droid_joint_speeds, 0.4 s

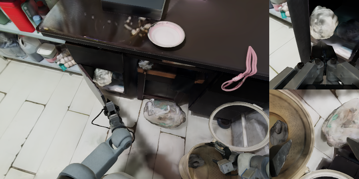R joints -49 -1 2 123 -3 24 -52, 326 -232 398, 14 47 -87, 58 67 46, 89. L joints 84 -72 -16 -121 -31 13 -70, 402 382 353, 65 67 -36, 71 -70 0, 0. Camera 111 81 1195, 44 18 -88, 39 -92 0

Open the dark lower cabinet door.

[0.18, 0.57, 0.09, -0.15, 0.34, -0.37, -0.15, 0.06, 0.85, 0.28, -0.47, -0.32, -0.18, -0.36, 0.39, 1.00]
